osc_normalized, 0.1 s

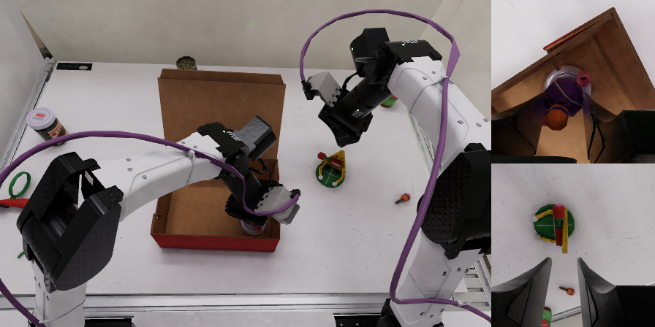R 407 -247 134, 16 24 -96, 87 -49 2, 30. L 245 -49 56, -31 -50 -81, -83 55 -2, 42. Camera -1 5 702, 51 -4 -86, -2 -100 4

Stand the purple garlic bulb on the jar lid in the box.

[0.000, 0.000, 0.000, 0.000, 0.000, 0.000, 0.32, 0.002, -0.002, -0.007, 0.000, 0.000, 0.000, 1.00]
